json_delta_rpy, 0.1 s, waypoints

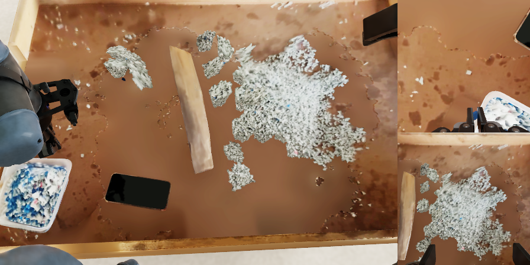R 380 -307 433, 49 0 -87, 1 -100 1, 88. L 395 287 103, 0 1 -100, -95 -31 0, 8. Camera 67 6 767, 46 -6 -89, -7 -100 3

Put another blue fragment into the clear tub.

{"left": {"position": {"x": -87.8, "y": 36.0, "z": -20.0}, "rotation": {"roll": -0.1, "pitch": 0.1, "yaw": -0.6}, "grip": 0.00}}
